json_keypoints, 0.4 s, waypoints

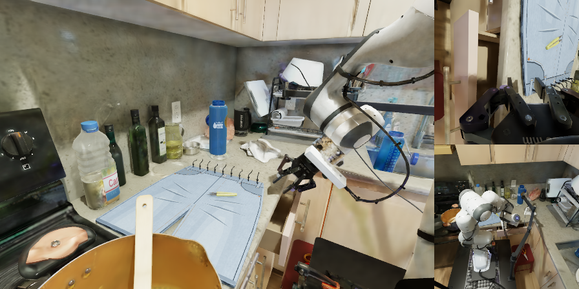R 326 -282 55, 62 19 -77, 76 10 64, 43. Camera 201 372 432, 47 -81 -34, -86 -51 1
{"arm": {"points": [252.1, -304.3, 146.6, 301.8, -285.0, 34.6, 350.2, -278.4, 75.1]}}

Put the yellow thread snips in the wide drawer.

{"arm": {"points": [420.0, -240.1, 212.4, 414.0, -231.1, 88.7, 476.3, -225.5, 102.7]}}
